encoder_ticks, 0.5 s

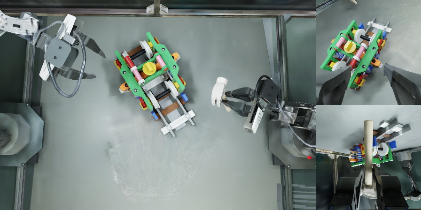R joints -27 -40 75 -40 -8 45, 107 -199 135, 30 82 -49, -90 41 12, 15. L joints 51 -15 25 -45 66 95, 170 149 242, -20 -67 -71, -87 46 -19, 45. Camera -4 0 845, 13 -1 -99, 1 -100 1
1740,1595,2896,1596,1957,2558,15,2626,1877,2333,1538,2802,3132,45

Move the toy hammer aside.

1790,1597,2809,1814,2306,2302,0,2626,1877,2333,1538,2802,3132,46
